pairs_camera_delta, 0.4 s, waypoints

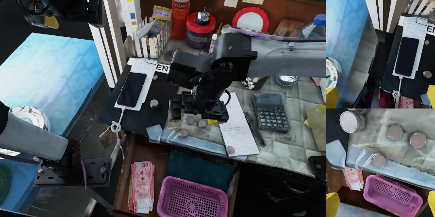R 86 32 572, -14 53 84, 99 6 13, 94. L -212 -207 490, -4 12 99, 100 -2 4, 94. Camera 598, 1 -56 -83

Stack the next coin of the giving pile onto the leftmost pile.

R: position x=-3 y=-1 z=+1 rotation rx=-0.3 ry=-0.6 rz=+0.4 grip=+1 | L: position x=+0 y=+0 z=+0
